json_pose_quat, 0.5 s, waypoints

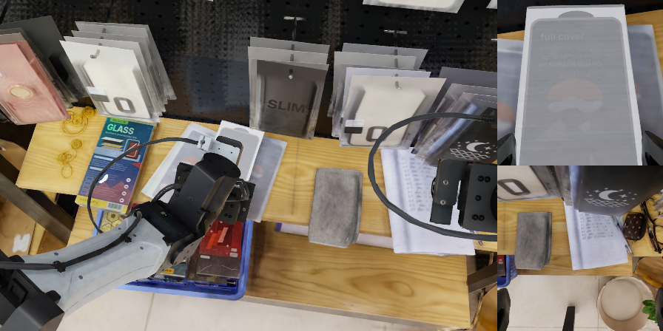R 274 -281 302, 47 -2 -88, -2 -100 1, 98. L 360 42 47, 68 -15 -72, -21 -98 0, 83. Camera 60 -34 802, 40 4 -91, 10 -99 0
{"right": {"position": [0.274, -0.281, 0.302], "rotation": [0.006, 0.970, -0.010, 0.241], "gripper": 0.098}, "left": {"position": [0.360, 0.042, 0.047], "rotation": [0.041, 0.923, -0.096, 0.371], "gripper": 0.083}}

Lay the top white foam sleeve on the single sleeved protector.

{"left": {"position": [0.360, 0.005, 0.039], "rotation": [0.001, 0.933, -0.010, 0.360], "gripper": 0.080}}
